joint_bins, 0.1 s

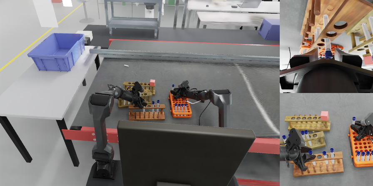R joints 2 127 -77 -64 -45 40, 546 -136 66, 68 67 -30, -70 72 1, 11. L joints -10 98 -60 -65 43 100, 367 89 117, 31 -70 -64, 91 41 0, 36. Camera -548 135 927, 78 -2 -63, -2 -100 0

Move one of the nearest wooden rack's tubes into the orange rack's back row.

128 128 127 127 127 127 20 128 128 128 128 128 128 103
